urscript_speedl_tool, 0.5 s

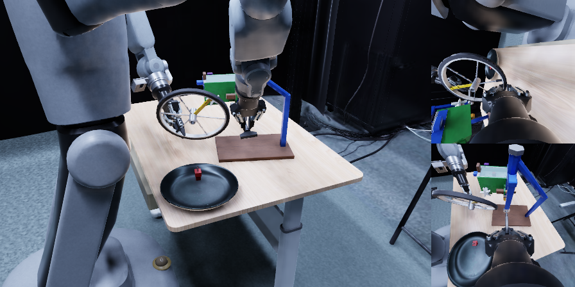R 85 487 942, 3 86 51, 99 -8 8, 12. L -111 578 1079, 43 53 -73, -40 84 37, 14. Camera 628, 0 49 87, 100 1 0

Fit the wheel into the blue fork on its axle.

speedl(in_tool([0.000, 0.001, 0.000, 0.00, 0.00, 0.00]), a=5) # right
rq_move(255) # right
speedl(in_tool([0.030, -0.010, 0.033, 0.33, 0.08, -0.35]), a=5) # left
rq_move(255) # left
